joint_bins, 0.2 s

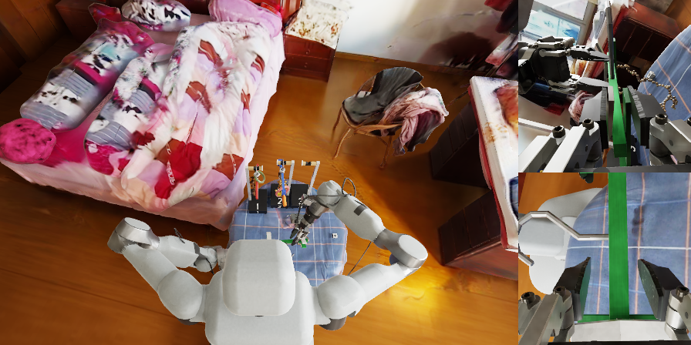R joints 4 31 -46 100 27 -40 -87, 307 -140 214, -42 44 -79, 89 7 -44, 43. L joints -16 -39 114 -116 21 -8 -44, 272 -44 217, 25 -96 -9, -43 -3 -90, 17. Camera -100 -13 1442, 53 2 -84, 2 -100 -1

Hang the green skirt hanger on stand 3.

142 127 117 125 134 131 126 112 128 128 128 128 128 128 128 0
